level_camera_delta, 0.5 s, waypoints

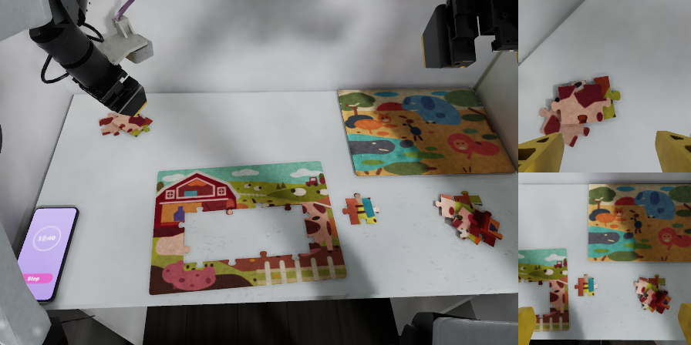R 248 250 326, -3 87 49, 100 -1 7, 94. L -234 477 480, 21 95 25, 78 -1 -62, 61. Camera 571, 2 83 56, 100 -2 0

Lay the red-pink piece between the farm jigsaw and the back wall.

R500500500 L474517514500499500501
